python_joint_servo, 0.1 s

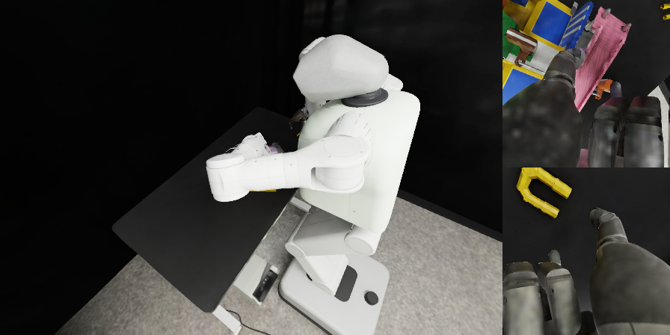R joints 116 -15 -114 104 -15 -57 3, 328 -431 62, -8 -13 -99, -90 44 1, 63, tips -55 -61 200, -53 -137 201, -24 -79 96, -4 -83 91, 16 -88 80. L joints 92 -33 -25 102 133 -40 2, 321 -64 158, 44 -75 -50, -90 -38 -22, 51, tips -49 65 200, -48 126 200, -25 76 100, -5 79 94, 14 83 85. Camera -22 656 935, 36 -57 -74, -84 -54 0
right.servo_j([2.021, -0.269, -1.993, 1.815, -0.255, -0.990, 0.045])
right.gripper.move(0.063)
right.move_thumb(-0.055, -0.061, 0.200)
right.move_index(-0.053, -0.137, 0.201)
right.move_middle(-0.024, -0.079, 0.096)
right.move_ring(-0.004, -0.083, 0.091)
right.move_little(0.016, -0.088, 0.080)
left.servo_j([1.607, -0.573, -0.432, 1.787, 2.330, -0.702, 0.034])
left.gripper.move(0.051)
left.move_thumb(-0.049, 0.065, 0.200)
left.move_index(-0.048, 0.126, 0.200)
left.move_middle(-0.025, 0.076, 0.100)
left.move_ring(-0.005, 0.079, 0.094)
left.move_little(0.014, 0.083, 0.085)

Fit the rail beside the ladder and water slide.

right.servo_j([2.003, -0.257, -2.007, 1.810, -0.267, -1.006, 0.043])
right.gripper.move(0.066)
left.gripper.move(0.054)
left.move_thumb(-0.049, 0.066, 0.199)
left.move_index(-0.048, 0.125, 0.199)
